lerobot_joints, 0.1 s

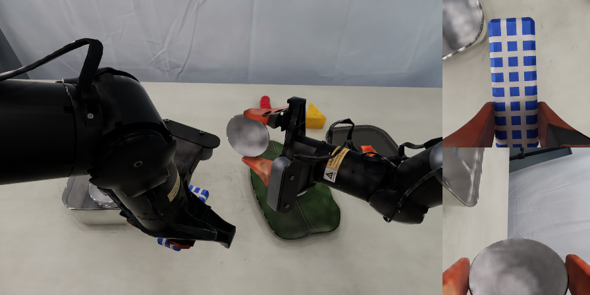R joints 17 106 -32 -40 -62 -62, 352 -60 152, 62 76 -19, 29 1 96, 77. L joints -58 90 -61 8 57 -37, 196 48 132, 21 -7 -98, -40 -92 -2, 34. Camera -7 -6 485, 71 -1 -70, 1 -100 2
{"right_j1.pos": 17.1, "right_j2.pos": 105.7, "right_j3.pos": -32.4, "right_j4.pos": -39.6, "right_j5.pos": -62.4, "right_j6.pos": -61.6, "right_grip.pos": 78, "left_j1.pos": -58.4, "left_j2.pos": 89.6, "left_j3.pos": -61.0, "left_j4.pos": 7.9, "left_j5.pos": 57.1, "left_j6.pos": -36.8, "left_grip.pos": 34}

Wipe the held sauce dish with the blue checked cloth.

{"right_j1.pos": 26.2, "right_j2.pos": 104.2, "right_j3.pos": -30.7, "right_j4.pos": -28.9, "right_j5.pos": -60.3, "right_j6.pos": -65.4, "right_grip.pos": 65, "left_j1.pos": -49.9, "left_j2.pos": 86.6, "left_j3.pos": -65.4, "left_j4.pos": 2.4, "left_j5.pos": 61.0, "left_j6.pos": -10.4, "left_grip.pos": 21}
